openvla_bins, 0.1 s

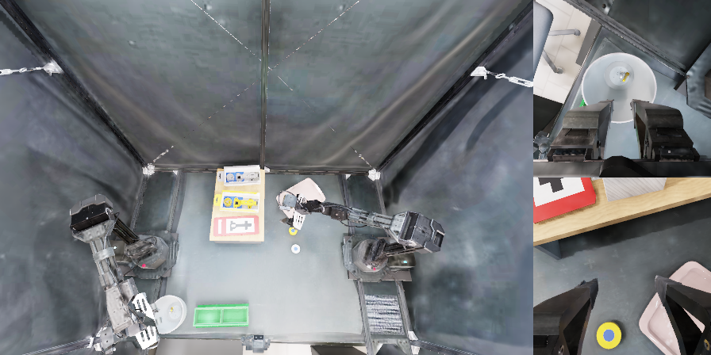R 72 161 1061, -68 20 70, 25 -84 48, 55. L -374 475 827, -3 42 90, -49 -80 36, 19. Camera 1135, 3 -44 -90

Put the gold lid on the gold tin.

135 136 132 129 131 127 229 128 128 128 128 128 128 83
